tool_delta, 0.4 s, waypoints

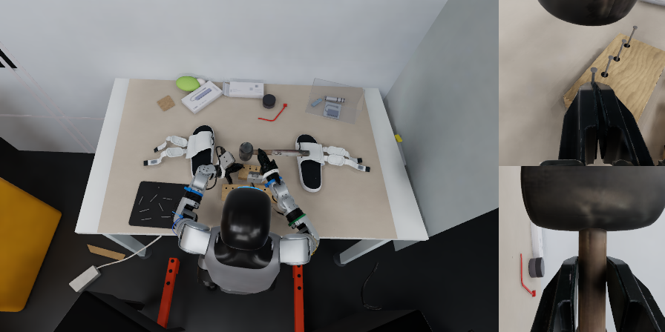R 56 902 553, -43 -12 89, 6 -99 -11, 20. L -17 990 539, 82 40 41, 46 -2 -89, 1. Camera 1037, 2 88 48, 100 -2 0

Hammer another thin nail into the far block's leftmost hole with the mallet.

R500500500500500500480 L507500501500501502499
